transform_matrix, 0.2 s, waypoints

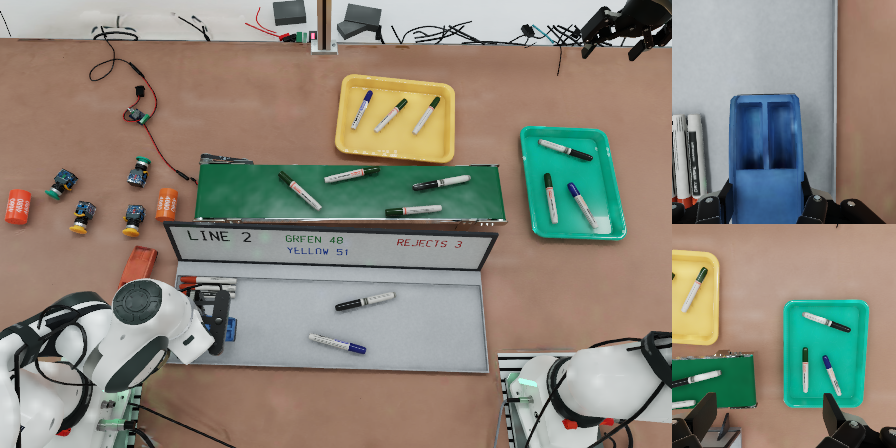R 595 -545 422, 1 0 -100, -6 -100 0, 89. L 129 276 84, 1 -1 -100, -100 6 -1, 52. Camera 7 3 1092, 34 -3 -94, -1 -100 3
right matrix: 0.998 -0.061 0.007 0.595 -0.061 -0.998 0.001 -0.545 0.007 -0.001 -1.000 0.422; gripper: 0.089
left matrix: -0.057 -0.998 0.006 0.129 -0.998 0.057 -0.012 0.276 0.012 -0.006 -1.000 0.084; gripper: 0.052

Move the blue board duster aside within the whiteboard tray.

left matrix: -0.054 -0.999 -0.002 0.126 -0.999 0.054 -0.001 0.281 0.001 0.002 -1.000 0.080; gripper: 0.012
